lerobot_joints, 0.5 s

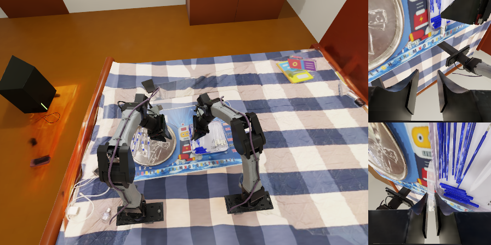R joints 19 120 88 -51 -29 25, 335 -34 63, -5 50 -87, -8 -87 -49, 10. L joints -8 101 84 -65 36 -9, 296 100 164, 2 -60 -80, -4 -80 60, 33. Camera -142 41 981, 53 -3 -85, -9 -100 -2
{"right_j1.pos": 18.7, "right_j2.pos": 119.9, "right_j3.pos": 88.1, "right_j4.pos": -50.9, "right_j5.pos": -29.0, "right_j6.pos": 24.8, "right_grip.pos": 12, "left_j1.pos": -8.3, "left_j2.pos": 100.8, "left_j3.pos": 83.5, "left_j4.pos": -64.9, "left_j5.pos": 36.2, "left_j6.pos": -8.9, "left_grip.pos": 38}

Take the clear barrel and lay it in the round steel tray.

{"right_j1.pos": 20.3, "right_j2.pos": 115.0, "right_j3.pos": 82.3, "right_j4.pos": -37.5, "right_j5.pos": -40.5, "right_j6.pos": 30.9, "right_grip.pos": 0, "left_j1.pos": -15.6, "left_j2.pos": 105.9, "left_j3.pos": 76.0, "left_j4.pos": -48.4, "left_j5.pos": 43.3, "left_j6.pos": -18.2, "left_grip.pos": 36}
